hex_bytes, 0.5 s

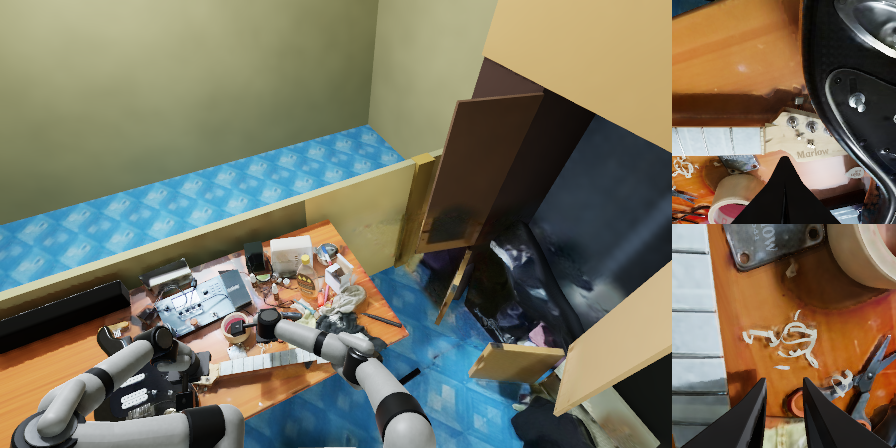R -224 1121 512, -15 99 -3, -19 0 98, 22. L -381 1026 353, 0 100 1, -98 0 -17, 0. Camera 1179, 1 73 68, 100 -1 0

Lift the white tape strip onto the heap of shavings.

7796F4525800800800BCB800800800800800800FFF
